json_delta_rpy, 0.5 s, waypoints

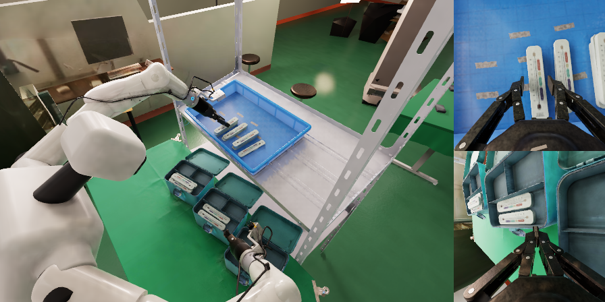R 425 -209 142, 18 68 -71, 11 -73 -67, 0. L 740 180 326, 64 -8 -76, -12 -99 0, 44. Camera 178 -517 1047, 44 54 -72, 77 -64 0

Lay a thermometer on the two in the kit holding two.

{"right": {"position": {"x": 0.2, "y": 0.0, "z": 0.0}}, "left": {"position": {"x": 1.3, "y": -0.9, "z": -4.0}, "rotation": {"roll": 0.0, "pitch": 0.0, "yaw": -0.1}, "grip": 0.42}}
